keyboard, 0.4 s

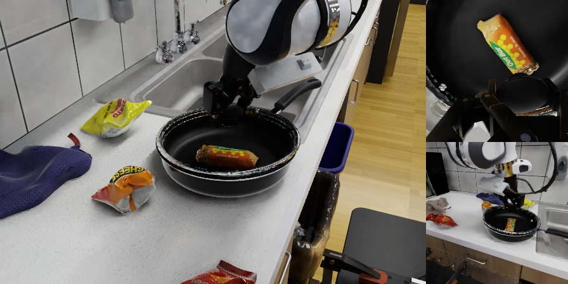R 28 395 737, -20 95 23, -77 -1 -64, 59. Camera 626, 0 52 85, 100 0 0

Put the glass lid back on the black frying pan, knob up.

> f11 x40
